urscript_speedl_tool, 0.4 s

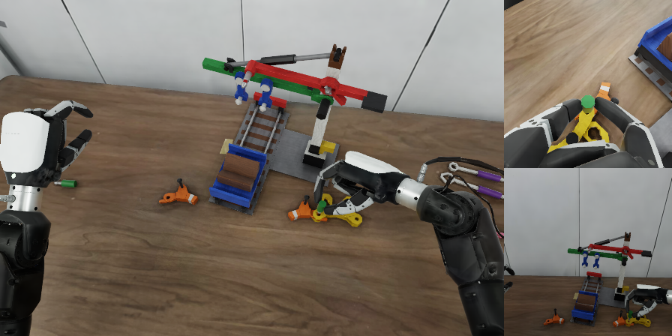R 129 698 288, -58 71 -38, -57 -3 82, 12, tips -7 140 175, -4 172 170, -12 129 110, -34 125 105, -51 127 109. L -302 587 402, 53 59 61, 16 -78 61, 21, tips 52 135 169, 48 178 163, 41 132 105, 62 128 97, 78 128 96. Camera 759, -1 88 47, 100 1 0

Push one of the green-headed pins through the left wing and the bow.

speedl(in_tool([-0.003, -0.001, 0.003, 0.01, -0.01, 0.02]), a=5) # right
rq_move(255) # right
set_thumb([0.000, 0.000, 0.000]) # right
set_index([0.000, 0.000, 0.000]) # right
set_middle([0.000, 0.000, 0.000]) # right
set_ring([0.000, 0.000, 0.000]) # right
set_little([0.000, 0.000, 0.000]) # right
speedl(in_tool([0.000, 0.000, 0.000, 0.00, 0.00, 0.00]), a=5) # left
rq_move(186) # left
set_thumb([0.000, 0.000, 0.000]) # left
set_index([0.000, 0.000, 0.000]) # left
set_middle([0.000, 0.000, 0.000]) # left
set_ring([0.000, 0.000, 0.000]) # left
set_little([0.000, 0.000, 0.000]) # left
